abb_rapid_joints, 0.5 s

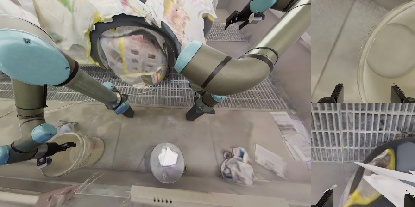R joints 46 -126 111 -97 -71 -40, 378 -458 826, 48 0 -88, 0 100 0, 88. L joints 225 -80 122 -131 -94 111, -402 636 463, 7 3 -100, -42 91 0, 62. Camera -352 5 1147, 43 4 -90, 5 -100 -2
T_ROB_R: MoveAbsJ [45.8,-126.3,111.1,-96.5,-70.8,-39.9], vmax, fine, tool0;
T_ROB_R: g_MoveTo 87.6;
T_ROB_L: MoveAbsJ [225.1,-79.9,122.5,-131.1,-94.1,111.1], vmax, fine, tool0;
T_ROB_L: g_MoveTo 61.8;

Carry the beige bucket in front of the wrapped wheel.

T_ROB_L: MoveAbsJ [225.2,-76.7,125.3,-137.0,-94.1,111.2], vmax, fine, tool0;
T_ROB_L: g_MoveTo 61.2;
